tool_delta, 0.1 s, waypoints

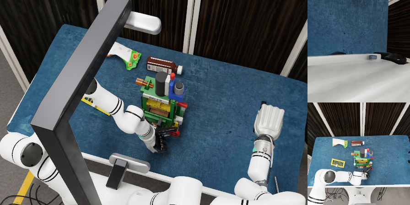R 363 1221 640, -14 84 52, 27 -48 84, 52, tips -14 68 142, -26 134 141, -27 81 80, -45 84 77, -63 89 72. L 74 1431 684, 88 18 44, -24 97 8, 41, tips 12 72 141, 25 130 141, 30 85 81, 49 88 78, 67 93 74. Camera 1502, 0 87 50, 100 0 0

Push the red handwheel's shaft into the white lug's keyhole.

R501500500501500500506t500501500i500498500m500500500l500500500 L493500507500500500479t500500500i500500500r500500500
